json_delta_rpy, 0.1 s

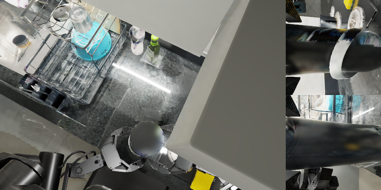R 256 9 266, -6 94 -32, -100 -7 0, 103. L 248 27 200, 76 -58 -31, 61 79 0, 103. Camera 216 15 1012, 22 12 -97, 47 -88 0

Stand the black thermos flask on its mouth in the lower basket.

{"right": {"rotation": {"roll": -0.1, "pitch": 0.1, "yaw": -0.3}, "grip": 0.62}, "left": {"position": {"x": -0.1, "y": 0.3, "z": -0.3}, "rotation": {"roll": -0.4, "pitch": -0.1, "yaw": 0.1}, "grip": 0.62}}
